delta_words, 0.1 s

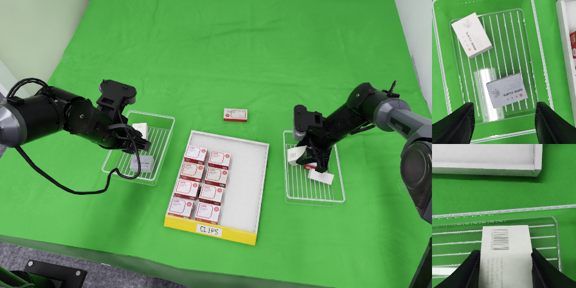R 214 649 365, -39 92 -1, 13 6 99, 37. L -200 561 349, 14 94 32, 93 -1 -37, 48. Camera 689, 0 85 52, 100 0 0

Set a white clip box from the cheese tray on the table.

R up 45 away 2 tipaway 0 close 8 L right 0 tipaway 0 open 1
